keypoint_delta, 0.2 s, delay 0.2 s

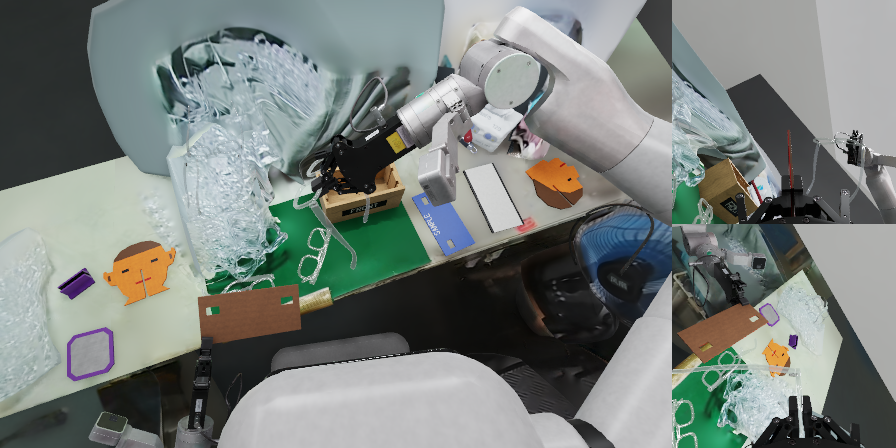R -20 449 235, -82 44 -36, -56 -72 40, 4. L -217 649 45, 13 -36 92, 30 -87 -38, 3. Camera 844, 0 93 37, 100 0 0

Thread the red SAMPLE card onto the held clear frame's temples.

R500499500498497503503503499 L516490512510496496512487494
